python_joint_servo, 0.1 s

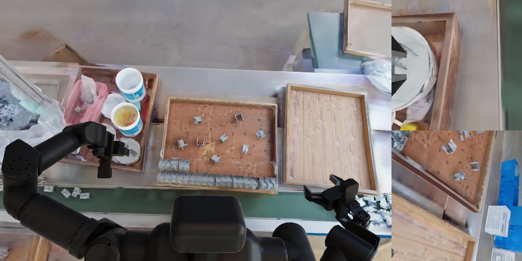R joints 35 -8 -53 -140 -6 43 69, 260 -419 215, 75 35 -56, 40 -92 -4, 107. L joints 74 114 42 -94 -51 -40 -17, 368 349 71, 10 -20 -98, -1 98 -20, 21. Camera 47 19 1227, 36 2 -93, 5 -100 0
right.servo_j([0.618, -0.140, -0.931, -2.440, -0.105, 0.752, 1.197])
right.gripper.move(0.107)
left.servo_j([1.296, 1.988, 0.724, -1.647, -0.896, -0.702, -0.302])
left.gripper.move(0.021)

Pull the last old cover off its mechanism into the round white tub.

left.servo_j([1.298, 1.989, 0.724, -1.646, -0.896, -0.699, -0.301])
left.gripper.move(0.020)
